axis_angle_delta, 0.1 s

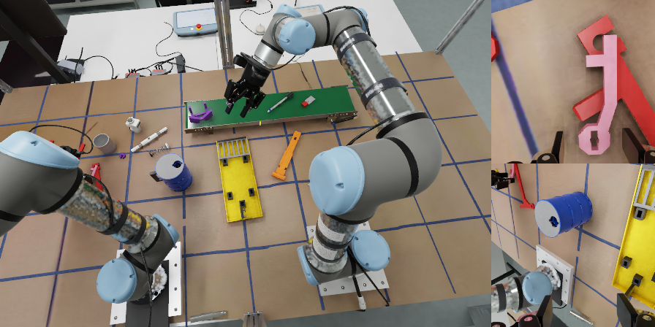R 464 -19 344, -45 53 -72, 13 -76 -64, 62. L 417 666 22, 0 -2 -100, -23 -97 2, 56. Camera -36 -11 1019, 42 -3 -91, -11 -99 -2

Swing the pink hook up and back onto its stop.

right gripper: 6.1
left position: -0.1 -0.1 -0.3; rotation: -0.35 0.87 0.35 0.2; gripper: 5.7
